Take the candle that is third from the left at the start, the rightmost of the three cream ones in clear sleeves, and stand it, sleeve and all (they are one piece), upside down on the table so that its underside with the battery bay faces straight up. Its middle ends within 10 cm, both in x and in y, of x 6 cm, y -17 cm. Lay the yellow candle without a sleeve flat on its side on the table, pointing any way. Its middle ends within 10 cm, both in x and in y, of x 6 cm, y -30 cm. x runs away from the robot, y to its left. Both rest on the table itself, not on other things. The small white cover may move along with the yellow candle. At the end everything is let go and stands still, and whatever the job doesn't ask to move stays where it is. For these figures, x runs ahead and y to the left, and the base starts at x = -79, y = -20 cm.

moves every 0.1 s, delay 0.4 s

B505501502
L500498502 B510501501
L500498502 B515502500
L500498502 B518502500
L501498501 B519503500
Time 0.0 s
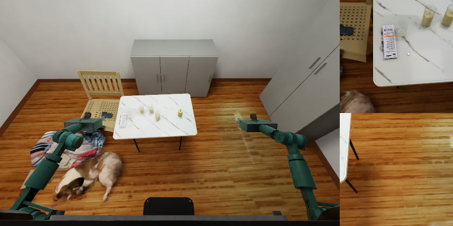C554 R618689377502568574600498500080e619639252 L388688377502566575600499498080e384639251 E500554

L501499501 B519503500
B519504500
L500498502 B519504500
L500498502 B519504500
B519503500
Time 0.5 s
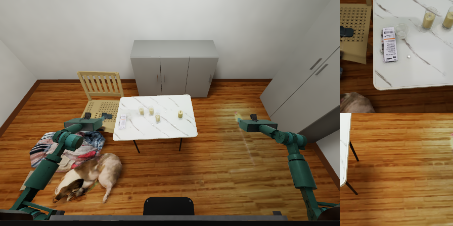C554 R618689377502568574600497500080e619639251 L388688377502566575600499498080e384639250 E500554

B519503500
B519503500
B520504500
B520504500
B520504500
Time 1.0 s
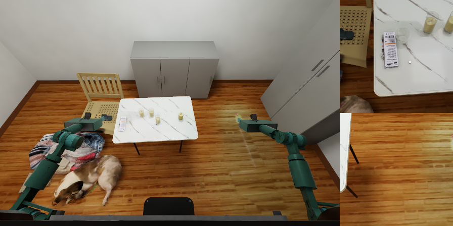C554 R618689377502568574600497500080e619639251 L388688377502566575600499498080e384639250 E500554

B519503500
B519503500
B519503500
B519504500
B519504500
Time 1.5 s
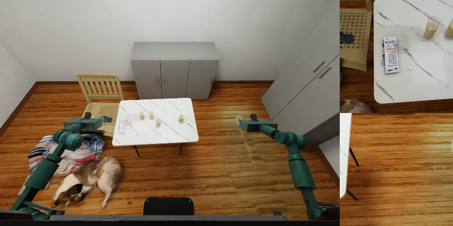C554 R618689377502568574600497500080e619639251 L388688378502566575600499498080e384639250 E500554

B519504500
B519504500
B519503500
B519503500
B519503500
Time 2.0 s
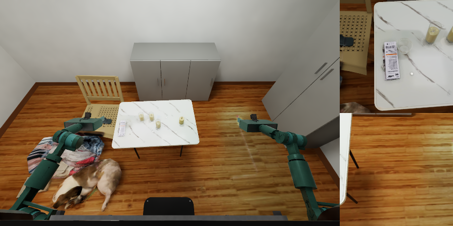C554 R618689377502568574600497500080e619639251 L388688378502566575600499498080e384639250 E500554

B519503500
B519504500
B519504500
B520504500
B520504500
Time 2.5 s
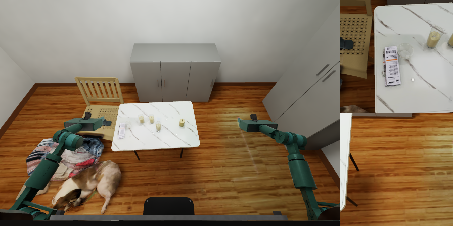C554 R618689377502568574600497500080e619639251 L388688378502566575600499498080e384639250 E500554

B520503500
B519503500
B519503500
B519504500
B519504500
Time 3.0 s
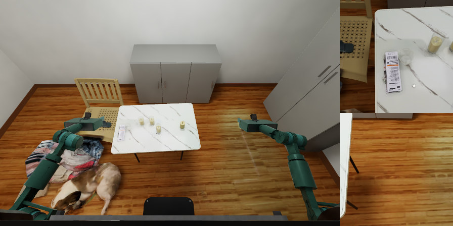C554 R618689377502568574600497500080e619639251 L388688378502566575600499498080e384639250 E500554

B519504500
B519504500
B519503500
B519503500
B519503500
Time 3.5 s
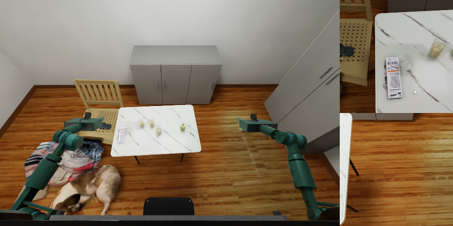C554 R618689377502568574600497500080e619639251 L388687378502566575600499498080e384639250 E500554

B519503500
B519504500
B520504500
B520504500
B520504500
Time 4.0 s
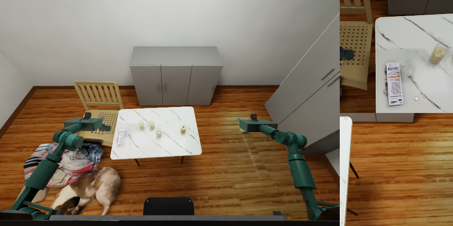C554 R618689377502568574600497500080e619639251 L388687378502566575600499498080e384639250 E500554

B519503500
B519503500
B519503500
B519504500
B519504500
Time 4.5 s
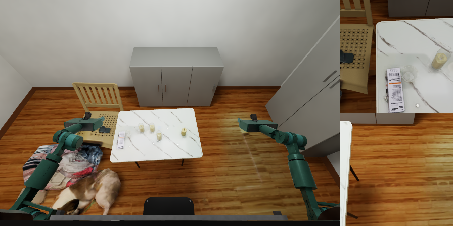C554 R618689377502568574600497500080e619639251 L388687378502566575600499498080e384639250 E500554

B519504500
B519503500
B519503500
B519503500
B519504500
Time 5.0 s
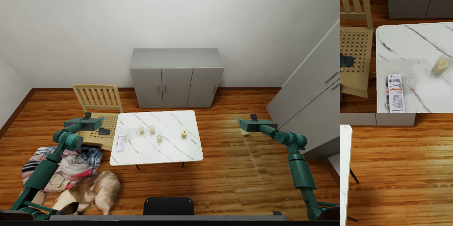C554 R618689377502568574600497500080e619639251 L388687378502566575600499498080e384639250 E500554

B520504500
B520504500
B520504500
B519503500
B519503500
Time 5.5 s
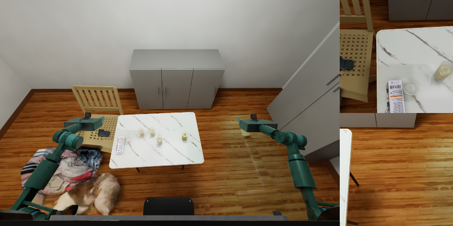C554 R618689377502568574600497500080e619639251 L388687378502566575600499498080e384639250 E500554

B519503500
B519504500
B519504501
B519504500
B519503500
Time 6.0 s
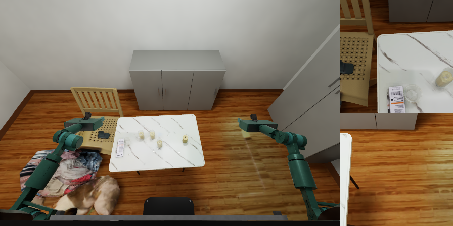C554 R618689377502568574600497500080e619639251 L388687378502566575600499498080e384639250 E500554

B519503500
B519503500
B519504500
B520504500
B520504500
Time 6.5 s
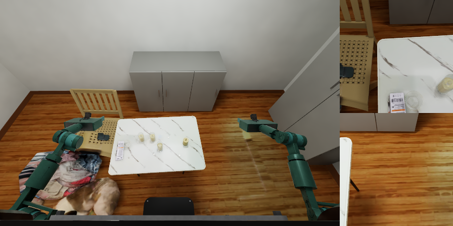C554 R618689377502568574600497500080e619639251 L388687378502566575600499498080e384639250 E500554

B520504500
B519503500
B519503500
B519503500
B519504500
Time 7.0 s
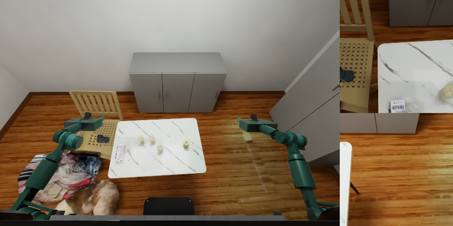C554 R618689377502568574600497500080e619639251 L388687378502566575600499498080e384639250 E500554

B519504500
B519504500
B519503500
B519503500
B519503500
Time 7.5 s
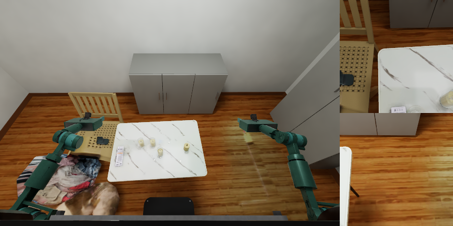C554 R618689377502568574600497500080e619639251 L388687378502566575600499498080e384639250 E500554

B519504500
B519504500
B520504500
B520504500
B520503500
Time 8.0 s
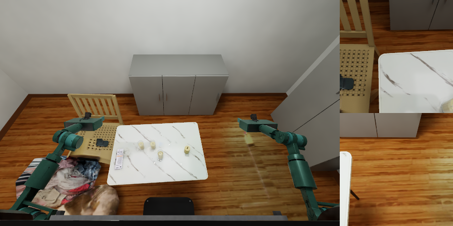C554 R618689377502568574600497500080e619639251 L388687378502566575600499498080e384639250 E500554

B519503500
B519503500
B519504500
B519504500
B519504500
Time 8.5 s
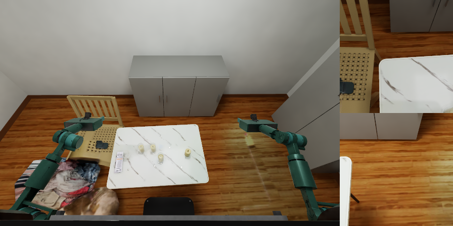C554 R618689377502568574600497500080e619639251 L388687378502566575600499498080e384639250 E500554

B519503500
B519503500
B519503500
B519504500
B519504500
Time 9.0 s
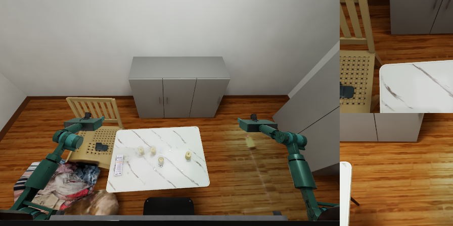C554 R618689377502568574600497500080e619639251 L388687378502566575600499498080e384639250 E500554

B519504500
B520503500
B520503501
B520503500
B519504500
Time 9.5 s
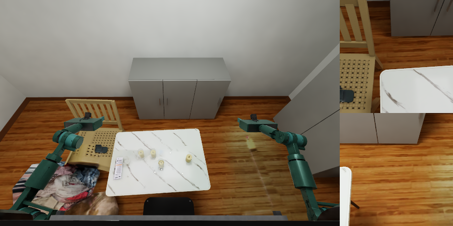C554 R618689377502568574600497500080e619639251 L388687378502566575600499498080e384639250 E500554

B519504500
B519504500
B519503500
B514503500
B509502500
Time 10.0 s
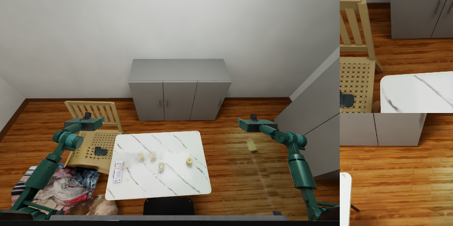C554 R618689377502568574600497500080e619639251 L388687378502566575600499498080e384639250 E500554

B505502500
hold
hold
hold
hold
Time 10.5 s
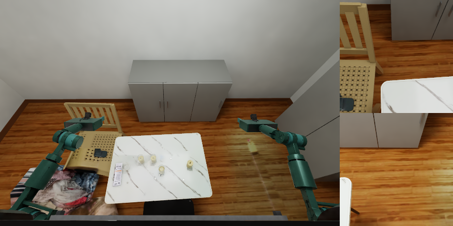C554 R618689377502568574600497500080e619639251 L388687378502566575600499498080e384639250 E500554

L503504499e501500499
L513516496499502499500e503500497
L527531490498504498500e507501494
L540544483498506496500e511501491
L551555474498508495500e513501489
L560561464497509494500e515501487
L567563453496510493500e517500487
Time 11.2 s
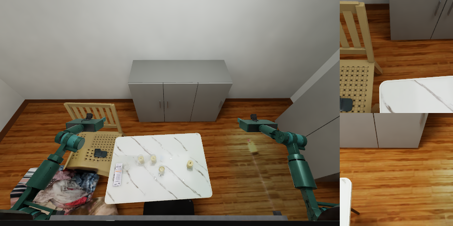C554 R618689377502568574600497500080e619639251 L393694376504566575600498496080e385639249 E500554

L571561443495511492500e518500486
L571556434495511491500e518499485
L569548429495511489500e517498485
L564539427495511490500e516498486
L554529431495508490500e515498487
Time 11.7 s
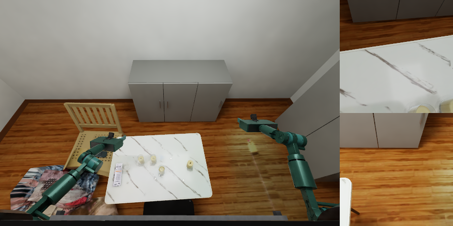C554 R618689377502568574600497500080e619639251 L425725355525569568597486479080e393639243 E500554

L544520439496507491500e513498489
L533513452497506494500e511498492
L519507472498503496500e506499496
L507502490e502500499
L501500498
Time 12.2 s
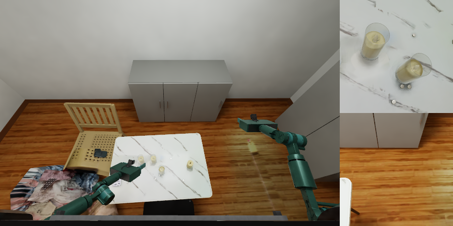C554 R618689377502568574600497500080e619639251 L456744320548568556587466465080e400638238 E500554

hold
hold
hold
R495505499e498500500
R481518497498497501500e491501500
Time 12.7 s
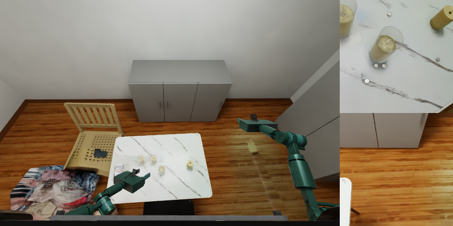C554 R618689377502568574600497500080e618639251 L461746312552567553585463463080e402638236 E500554

R461534493496494502500e481502501
R438547489495492503500e472502502
R417555482495489503500e465501502
R398555474495485503500e460499502
R383551466496482502500e457497503
R373542459497481502500e455494504
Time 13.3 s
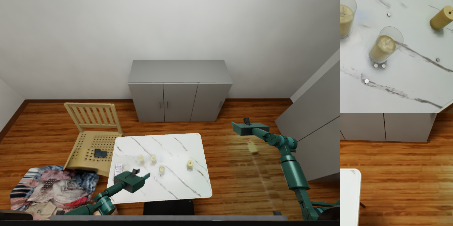C554 R603702374495571570600500508080e611639251 L461746312552567553585463463080e402638236 E500554

R369531451499479502500e455492504
R372517447501477501500e457490504
R383506445502478501500e460489503
R397497449504480501500e465488503
R417493454504484501500e471489503
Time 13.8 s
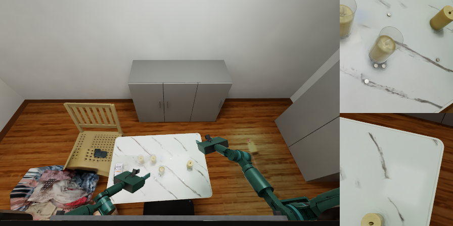C554 R542728354471575559591504540080e591637253 L461746312552567553585463463080e402638236 E500554

R440492465504487500500e479491502
R465494480503492500500e488495502
R487497493e496498501
R498499499
hold
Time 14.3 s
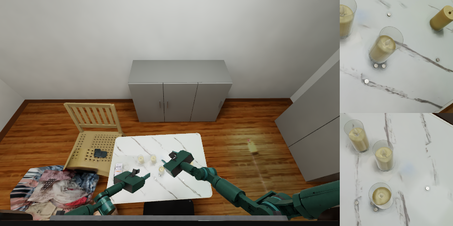C554 R492728328451572550573501569080e575633254 L461746312552567553585463463080e402638236 E500554

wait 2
R500504500 L501503500499500498500
R500507500 L501505500499499496500
R500510501 L500507501499498494500
R500513501 L500508502498497491500
R500508502 L500505502499498494500
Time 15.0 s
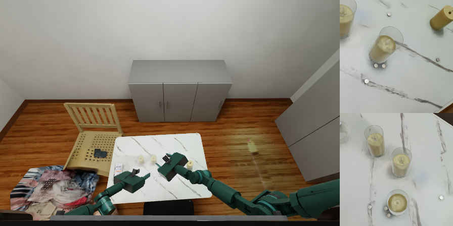C554 R489728327450571550571500571080e572631256 L462746312553566553585461464080e403638237 E500554

R500508503 L500505503500498494500
R500512501 L500508501499497492500
R499507503 L501504505499498494500
R500511500 L501507502499498494500
R499512501e507528480 L502508503499497491500
